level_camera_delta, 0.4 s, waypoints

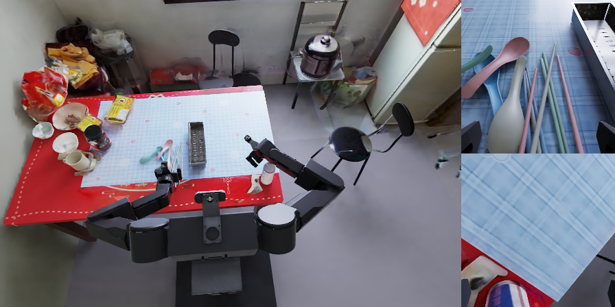R 133 1122 640, -3 95 33, 70 -21 68, 99. L -329 1181 606, -3 39 92, 100 0 4, 84. Camera 1259, -1 87 50, 100 1 0

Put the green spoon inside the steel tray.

R502501499 L433488537475538515449
